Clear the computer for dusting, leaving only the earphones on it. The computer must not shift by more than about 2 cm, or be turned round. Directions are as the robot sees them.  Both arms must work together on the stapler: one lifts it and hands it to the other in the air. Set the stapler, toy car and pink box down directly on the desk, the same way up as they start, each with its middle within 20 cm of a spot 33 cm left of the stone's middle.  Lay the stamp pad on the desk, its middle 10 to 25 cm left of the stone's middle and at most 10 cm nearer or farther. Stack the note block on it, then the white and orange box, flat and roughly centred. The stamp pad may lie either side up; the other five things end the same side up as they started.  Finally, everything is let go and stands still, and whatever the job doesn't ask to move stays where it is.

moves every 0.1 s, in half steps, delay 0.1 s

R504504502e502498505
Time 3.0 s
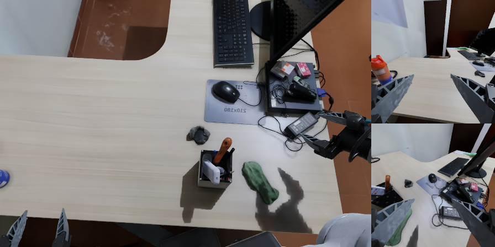C566 R583658321448559562577501564082e620589212 L418656267494526596600500506083e463607147

R513514505496496495500e510496519
R527528510491490491500e520490540
R540538519490484485500e528486562
R550544529489482483500e532484580
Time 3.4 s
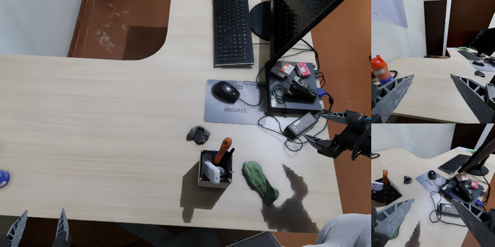C566 R588663323448565555573500568082e622587219 L418656267494526596600500506083e463607147

R555548536486478479500e530482597
R559548547485476476500e526482613
R555544559484474475500e517484627
R550540567484472475500e506488634
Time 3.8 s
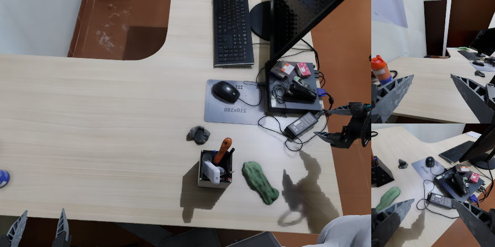C566 R599672330451576542563498577082e627584236 L418656267494526596600500506083e463607147

R540534578486470475500e494494639
R528528583486472475500e480498639
R513522586487472477500e467502634
R499518583490474481500e457508624
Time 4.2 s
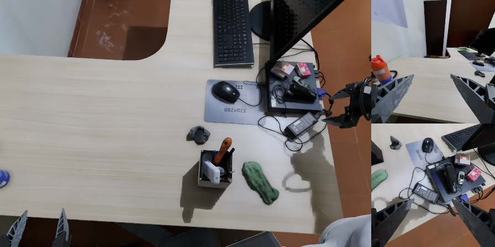C566 R608678345459588525547497588082e625583262 L418656267494526596600500506083e463607147

R485520576490476481500e450514611
R478514572491478484500e446514598
R469504567495480488500e446514585
R468506551496486491500e453512563
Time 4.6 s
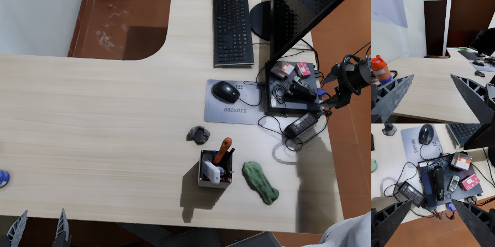C566 R607680359466593512532499595082e616585283 L418656267494526596600500506083e463607147

R475506534496490491500e462510546
R482504520498492495500e476508528
R491502509e489504512
hold
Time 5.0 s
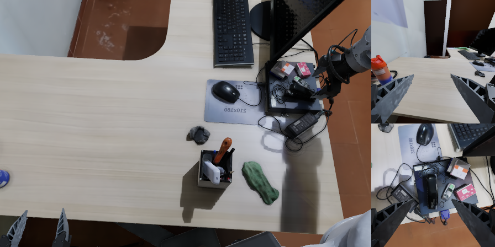C566 R603681365470595509526499596082e610587291 L418656267494526596600500506083e463607147

hold
hold
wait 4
R497508501500500500484
R496516500500498500484
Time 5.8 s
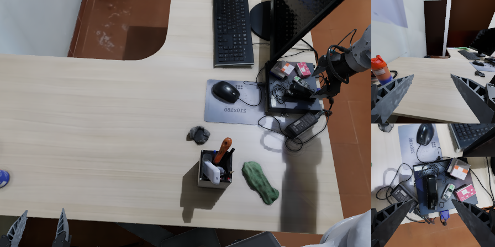C566 R602681365470595509526499597079e609587292 L418656267494526596600500506083e463607147

R496524500500498500491
R496528500
R496524500498498499500
R496524500
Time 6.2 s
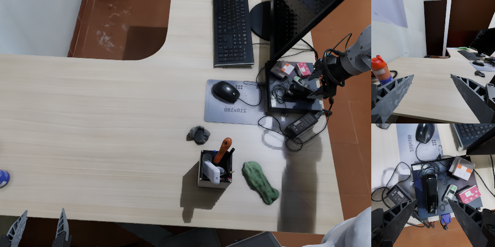C566 R601686365470595508525500597067e608589293 L418656267494526596600500506083e463607147

R495526502
R496522500
R498514499
R500506500500498500460
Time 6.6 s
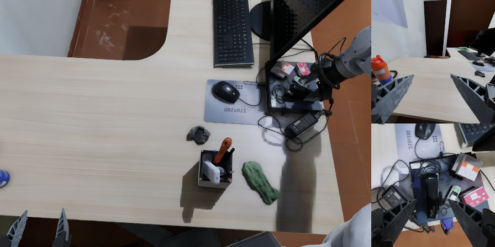C566 R601690365470595507524500597067e605591295 L418656267494526596600500506083e463607147

R500502500500498500460
R499500502500500500460
R500500500500500500467
R499500502500500500475
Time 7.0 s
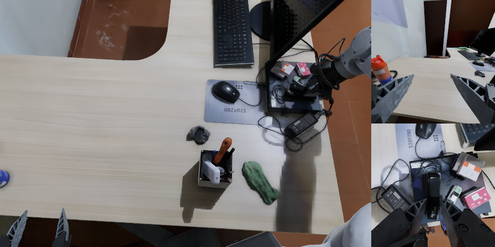C566 R601690365470595507523500597026e605592295 L418656267494526596600500506083e463607147

R499500502500500500475
R499500502500500500475
R504490500
R509482500
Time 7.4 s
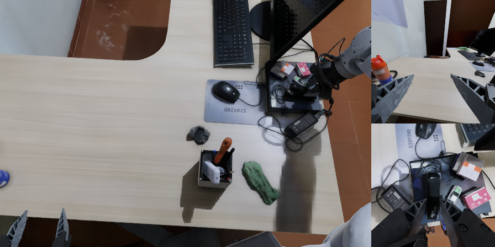C566 R600690365470595507523501597026e605591295 L418656267494526596600500506083e463607147

R515466497
R520456497
R519438499
R519426499
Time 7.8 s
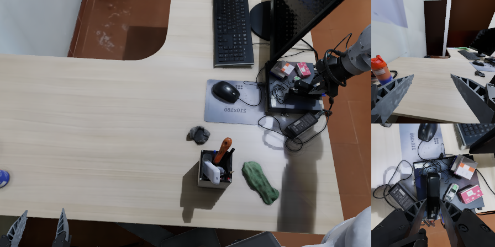C566 R603684364470595506523501597026e608589293 L418656267494526596600500506083e463607147

R512432502
R509444505
R505468503
R503486504
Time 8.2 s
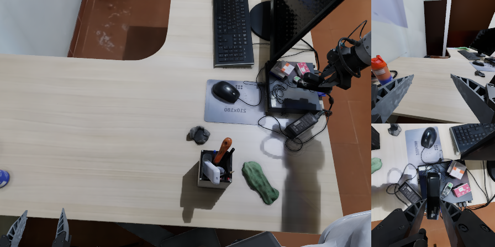C566 R605673364470595506523501597026e611584290 L418656267494526596600500506083e463607147

R502496501
R500496500
R500496500
R502496501
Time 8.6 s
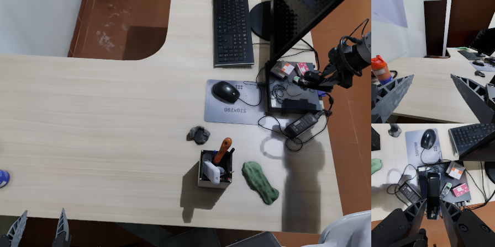C566 R605672364470595507523501597026e612584289 L418656267494526596600500506083e463607147

hold
hold
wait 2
R479502505500496500490e499500502
R423508518500486500490e482500520
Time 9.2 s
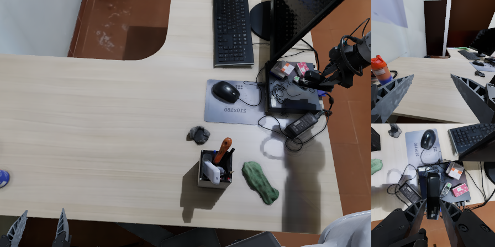C566 R605672364470595507523500597026e611584290 L418656267494526596600500506083e463607147

R339518526498472499490e458502545
R262524521498456499490e432504568
R208526499497444501490e409508578
R181526462497438501490e390514580
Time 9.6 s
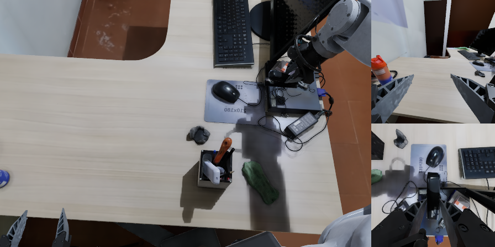C566 R572675368470595500503501600026e603584298 L418656267494526596600500506083e463607147

R298518463497460501490e427510547
R302516433497460501490e422510540
R269518398501452498490e401512542
R313508409498458504490e422510531
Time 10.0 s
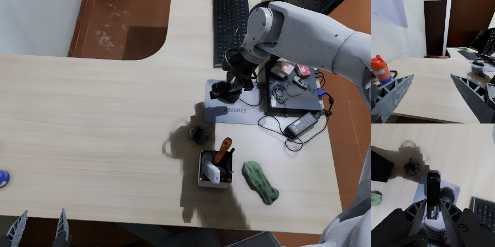C566 R526679359473596491472502596026e586586308 L418656267494526596600500506083e463607147

R344506401498462504490e427510522
R344508388502462501490e419512520
R335500367500458504490e414510518
R403500410501474503490e445506509
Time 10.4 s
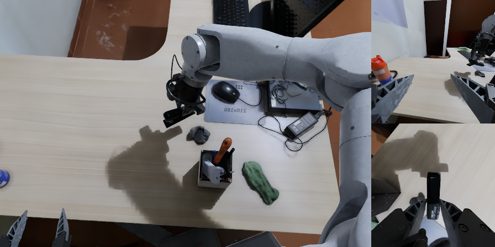C566 R491680338474595483447501585026e571588314 L418656267494526596600500506083e463607147

R463502462500490500490e478504502
R491502491
hold
R497502496
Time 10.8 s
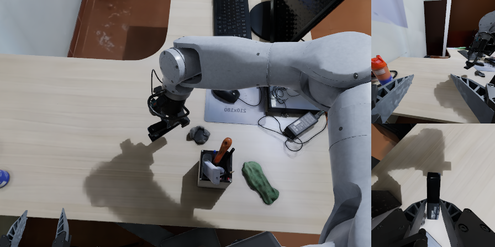C566 R483680331475595482441500581026e565589315 L418656267494526596600500506083e463607147

R497500496
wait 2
L504502505e499506502
L515510519502506496500e494520508
L531518539504514493500e483540518
L548524559505520491500e475558530
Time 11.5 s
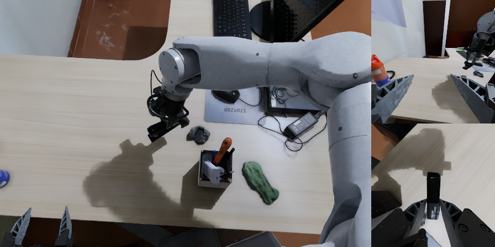C566 R483680330475595482441500580026e565589315 L420657269498525597600498503083e462610148

L564526575505526491500e469572542
L577526589505534491500e459580555
L588522599505538491500e452584569
L595516603503542495500e445582582
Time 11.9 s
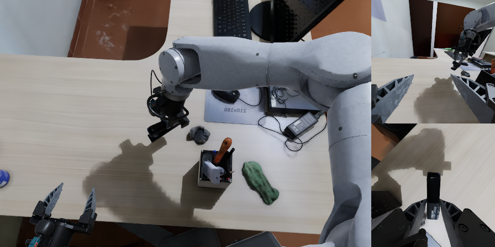C566 R483680330475595482441500580026e565589315 L437664287523523595597491479083e454626159

L600512598501546498500e441574593
L596508592500548504500e438564603
L589508584498548508500e436552608
L578506575495546513500e435538610
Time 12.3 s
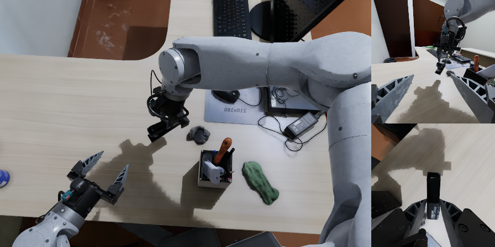C566 R483680330475595482441500580026e565589315 L455668303550524583587491451083e444638175

L561508564492542519500e438524608
L544508553491538520500e442512601
L527508544491532520500e448500590
L513508536491526520500e454494578
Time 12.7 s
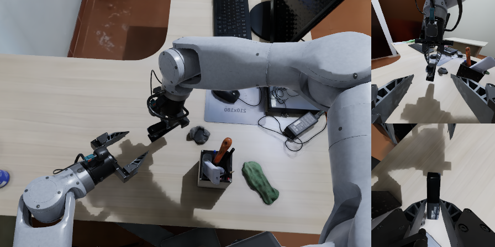C566 R483680330475595482441500580026e565589315 L468670315569538561568497426083e431643197

L503506529492518519500e464490563
L496504520494512515500e474490545
L496502512497508510500e484492526
L497502505e493496510
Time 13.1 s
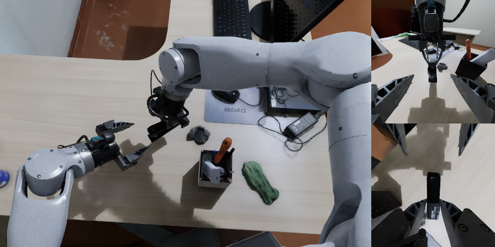C566 R483680330475595482441500580026e565589315 L468671319570548553560500420083e426641207

hold
hold
hold
hold
L510508507500500500481
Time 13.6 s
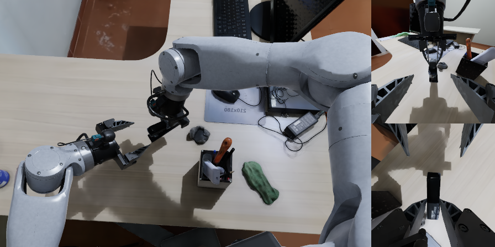C566 R483680330475595482441500580026e565589315 L468672319570548552560500420083e425641209

L522514514500500500481
L529516518501500498478
L526512519501500498486
L521510516500500500493
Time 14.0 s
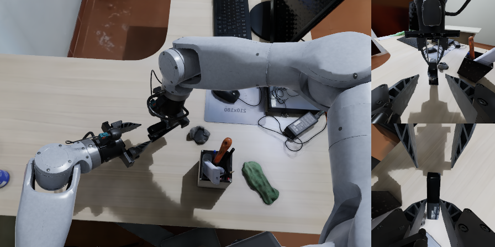C566 R483680330475595482441500580026e565589315 L471675322570548552560500420056e427642211

L518508512
L511506508
L510504507
L510504507
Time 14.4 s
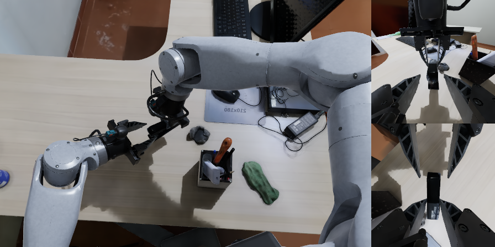C566 R483680330475595482441500580026e565589315 L474677324570549552560500420052e428643213

L512504507
L511504508
L511504508
L508502506
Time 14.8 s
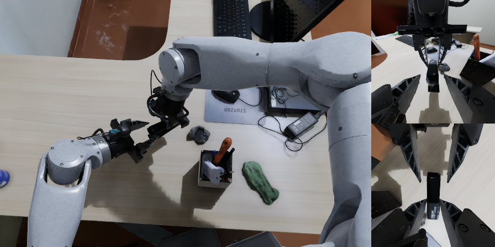C566 R483680330475595482441500580026e565589315 L476678325570549552560500420052e429644214

L505500503501500498460
L504498502501500498460
L502498501501500498463
L501498503500500500475
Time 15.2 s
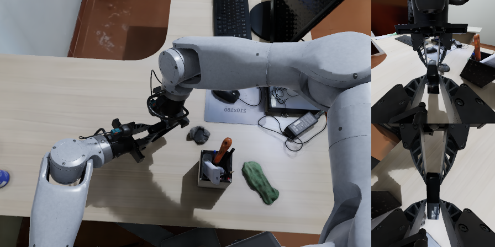C566 R483680330475595482441500580026e565589315 L477678325570549552560500420026e430644215

L501498503500500500475
L501498503500500500475
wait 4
R501502498500500500524
R501502498500500500524
R500502500500500500519
